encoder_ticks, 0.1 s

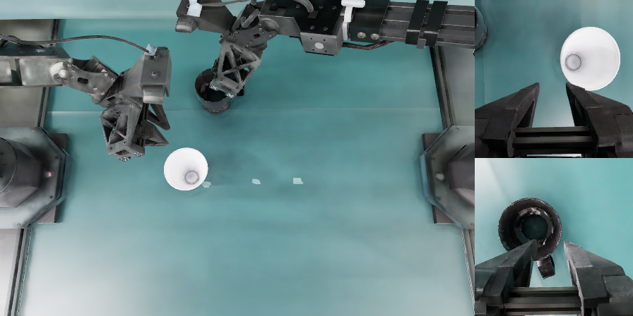R joints -22 25 -4 3 46 -5, 196 39 101, 13 39 -91, 95 -32 0, 26. L joints 23 -14 45 -33 38 41, 60 140 116, -16 -50 -85, -98 -3 20, 26. Camera -139 4 690, 26 1 -97, 0 -100 -1
1803,2333,1998,2082,2572,1996,26,2307,1893,2564,1668,2478,2517,26

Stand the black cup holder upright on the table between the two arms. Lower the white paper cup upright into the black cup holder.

1792,2347,2001,2090,2555,1977,26,2278,1921,2560,1650,2445,2523,26
